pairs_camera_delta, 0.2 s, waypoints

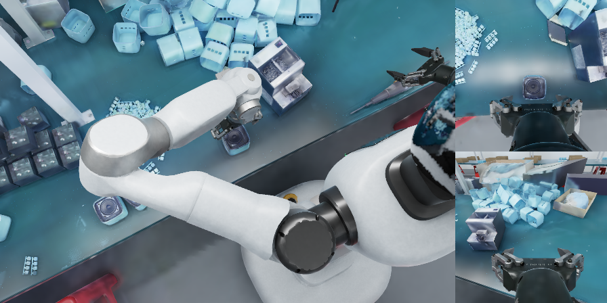R 485 -260 1229, -55 -43 71, 75 -63 20, 102. L 25 -58 1244, 0 25 97, 90 -42 11, 102. Camera 1317, 1 -26 -97

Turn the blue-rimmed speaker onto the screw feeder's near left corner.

L: position x=+0 y=+2 z=+14 rotation rx=-0.4 ry=+0.1 rz=+0.4
